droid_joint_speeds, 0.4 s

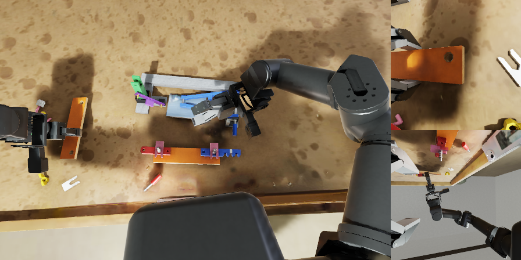R joints 92 -149 -54 -68 46 -50 -65, 394 -25 201, -26 96 0, 0 0 100, 79. L joints -65 67 -78 -80 -83 -62 -6, 441 413 50, 21 -17 -96, 12 98 -15, 56. Camera 146 -2 848, 30 -4 -95, -11 -99 0

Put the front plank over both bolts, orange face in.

[0.00, 0.00, 0.00, 0.00, 0.00, 0.00, 0.00, 0.25, -0.06, -0.01, 0.06, -0.03, 0.25, -0.21, 0.35, 0.61]
